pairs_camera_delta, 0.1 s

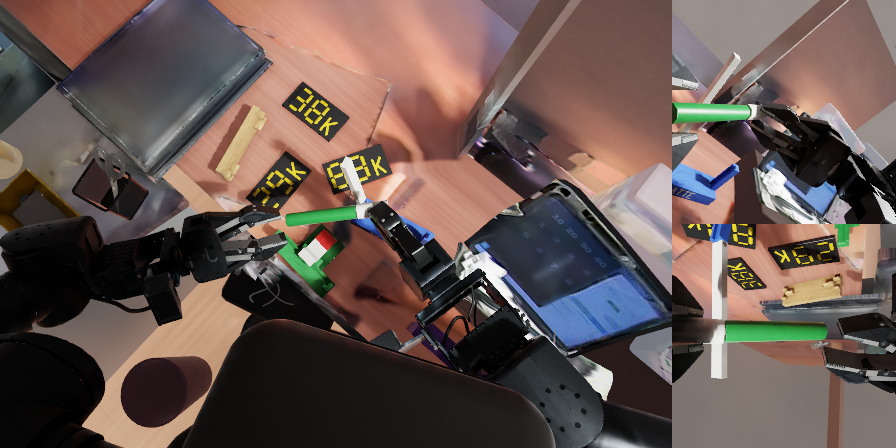R 65 -9 663, -55 -72 42, -19 -38 -90, 20. L -87 5 676, 96 -27 12, 19 87 46, 33. Camera 853, 0 -20 -98

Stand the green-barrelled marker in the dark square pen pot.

R: position x=+0 y=+0 z=+0 rotation rx=+0.0 ry=+0.0 rz=+0.0 grip=-20 | L: position x=+25 y=-7 z=+6 rotation rx=+0.6 ry=+1.8 rz=+0.2 grip=+1
